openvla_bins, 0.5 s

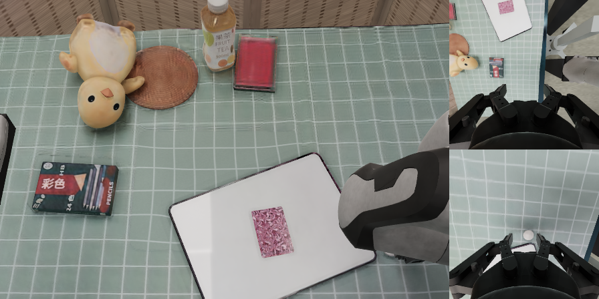R 282 137 874, 0 50 87, 9 86 -50, 56. L -270 86 594, 1 50 87, 2 87 -50, 85. Camera 867, 0 -50 -87

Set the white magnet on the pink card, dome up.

127 136 131 128 128 128 169 128 128 128 128 128 128 255
